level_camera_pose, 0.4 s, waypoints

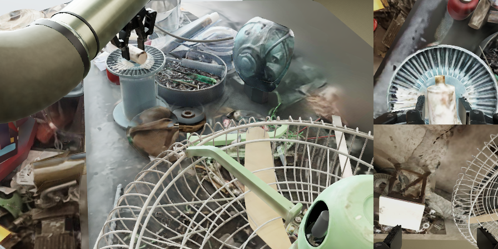R 401 337 -113, 34 89 32, -69 0 72, 88. L -133 545 925, 0 100 0, 75 0 67, 42. Camera 745, 0 65 76, 100 0 0
R600584222534589532431500572088 L467636481500600500575500567042

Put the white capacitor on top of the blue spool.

L466633481500600500575500566066
